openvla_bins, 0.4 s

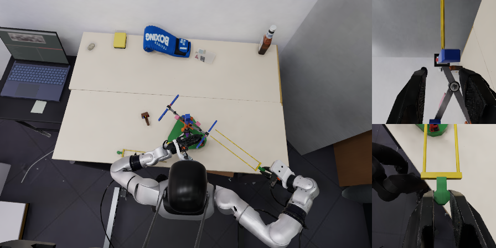R 311 186 848, -58 -16 80, 61 -73 29, 14. L 57 56 892, 92 -36 15, -2 34 94, 32. Camera 1079, 1 -33 -94

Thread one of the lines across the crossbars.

128 128 128 128 129 128 0 142 123 130 128 128 128 101
